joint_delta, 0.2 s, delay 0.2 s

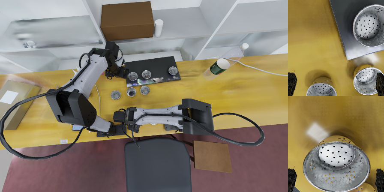R joints 80 97 61 -55 0 17, 46 44 50, -1 -3 -100, 89 -45 0, 93. L joints -14 99 82 -62 0 0, 347 143 139, 18 -5 -98, -25 -97 0, 94. Camera 0 0 700, 32 -1 -95, -9 -100 -2

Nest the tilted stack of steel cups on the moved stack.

R497508475538501501501 L500500500500500500501
